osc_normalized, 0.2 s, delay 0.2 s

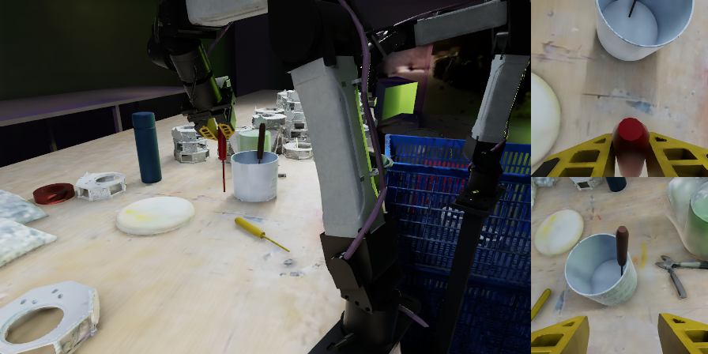R 371 -60 240, 61 52 -60, 47 -85 -25, 42. L 390 222 196, 15 -47 -87, -78 -60 19, 17. Camera -124 629 342, 65 -68 -35, -72 -69 0

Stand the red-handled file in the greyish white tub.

[-0.005, -0.006, 0.018, 0.004, -0.005, 0.001, 0.11, -0.003, 0.003, -0.002, 0.001, 0.004, 0.000, 0.95]
